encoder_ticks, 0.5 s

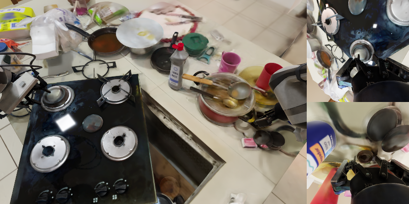R joints -1 27 -10 -127 60 158 -102, 565 -435 17, 27 20 -94, -60 80 0, 74. L joints -2 15 18 -128 -46 149 1, 572 451 118, 29 -24 -93, -73 58 -37, 54. Camera 148 2 748, 55 2 -84, 4 -100 0
2038,2357,1939,605,2731,3844,891,74,2020,2223,2253,588,1526,3740,2064,54

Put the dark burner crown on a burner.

2038,2368,1941,612,2743,3851,885,74,1922,2146,2264,526,1766,3725,2020,54
